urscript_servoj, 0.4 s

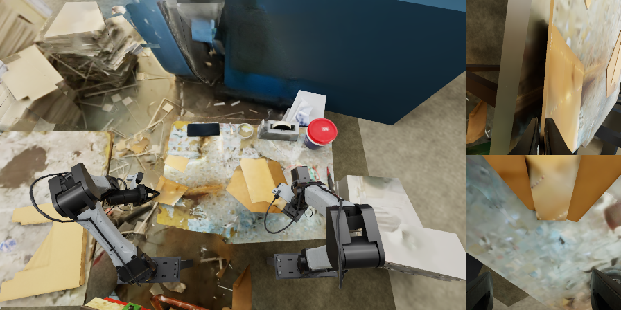R joints 2 94 34 -32 2 -48, 206 -268 112, -3 -4 -100, 77 -64 0, 69. L joints 33 142 64 -32 49 26, 298 313 34, 22 -76 -61, 17 -59 79, 7. Camera 39 -18 1065, 39 -1 -92, -3 -100 0
servoj([0.0361, 1.6362, 0.5977, -0.5615, 0.0382, -0.8334]) # right
rq_move(76) # right
servoj([0.5795, 2.4771, 1.1122, -0.5595, 0.8622, 0.4606]) # left
rq_move(237) # left

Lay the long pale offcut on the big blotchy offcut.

servoj([0.0361, 1.6360, 0.5958, -0.5624, 0.0382, -0.8334]) # right
rq_move(75) # right
servoj([0.5376, 2.3588, 1.0610, -0.5972, 0.8982, 0.3961]) # left
rq_move(255) # left
